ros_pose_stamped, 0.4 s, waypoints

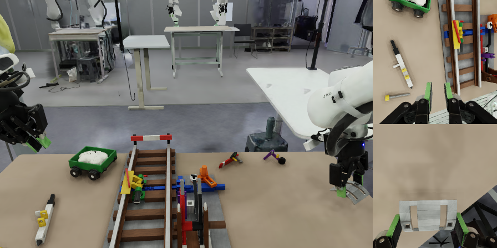R 513 -487 50, -21 -14 -97, 55 -84 1, 76. L 450 316 239, 20 -40 -89, -1 -91 41, 20. Camera -108 -34 557, 90 1 -43, 1 -100 -1
right_pose: {position: {x: 0.5127, y: -0.4867, z: 0.0500}, orientation: {x: 0.950, y: 0.283, z: -0.122, w: 0.039}}
right_gripper: {position: 0.0765}
left_pose: {position: {x: 0.4499, y: 0.3157, z: 0.2395}, orientation: {x: 0.973, y: 0.016, z: 0.098, w: 0.210}}
left_gripper: {position: 0.0198}

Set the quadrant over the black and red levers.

right_pose: {position: {x: 0.4749, y: -0.3427, z: 0.1090}, orientation: {x: 0.971, y: 0.203, z: -0.122, w: 0.026}}
right_gripper: {position: 0.0358}
left_pose: {position: {x: 0.4499, y: 0.3157, z: 0.2394}, orientation: {x: 0.973, y: 0.015, z: 0.098, w: 0.210}}
